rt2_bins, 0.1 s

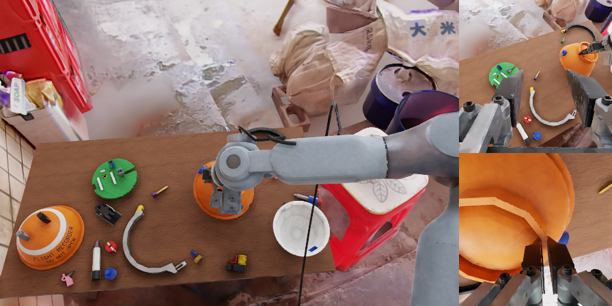R 475 47 591, 36 20 -91, 6 97 23, 6. L 323 394 959, 63 -43 -64, -45 -88 15, 40. Camera 103 31 1381, 50 -4 -87, -8 -100 0

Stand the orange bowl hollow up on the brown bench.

0 127 126 129 131 128 126 255 129 124 125 126 128 126 154
